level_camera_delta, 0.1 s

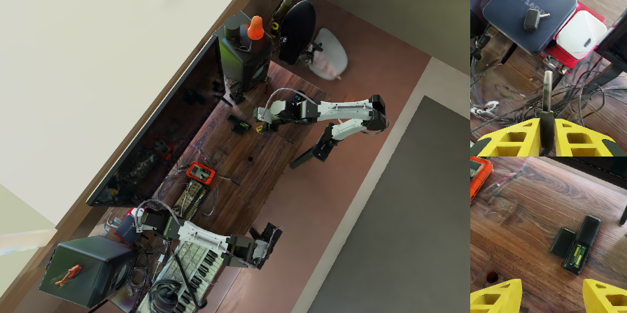R 109 1043 367, -70 71 5, 7 -1 100, 42. L -339 1092 -66, -55 83 -5, -7 1 100, 9. Camera 1251, 0 98 20, 100 0 0

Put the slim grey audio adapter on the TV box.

R496537476499501496501 L458498484501504503491
